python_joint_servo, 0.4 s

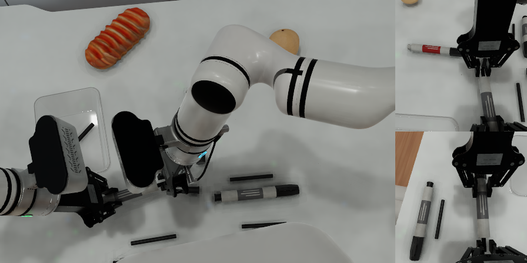R joints 73 112 40 55 -102 63 -43, 299 53 53, -6 26 -96, 98 21 0, 15. L joints -18 -85 125 91 -77 -55 54, 279 141 55, 10 -49 -87, -98 -21 0, 18. Camera 97 22 774, 36 -4 -93, -11 -99 0
right.servo_j([1.271, 1.948, 0.691, 0.953, -1.788, 1.105, -0.757])
right.gripper.move(0.015)
left.servo_j([-0.317, -1.486, 2.175, 1.582, -1.350, -0.955, 0.943])
left.gripper.move(0.018)

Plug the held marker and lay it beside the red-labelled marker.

right.servo_j([1.204, 1.869, 0.677, 1.064, -1.799, 1.108, -0.725])
right.gripper.move(0.022)
left.gripper.move(0.000)
